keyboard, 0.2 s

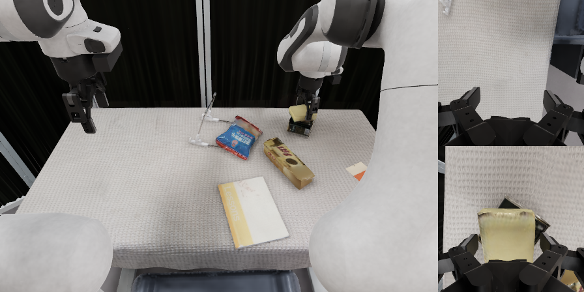R 300 589 806, 0 100 -1, 13 -1 -99, 85. L -273 353 473, -2 100 0, 2 0 -100, 85. Camera 669, -1 69 73, 100 2 0

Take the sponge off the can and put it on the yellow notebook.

R> f2 x4
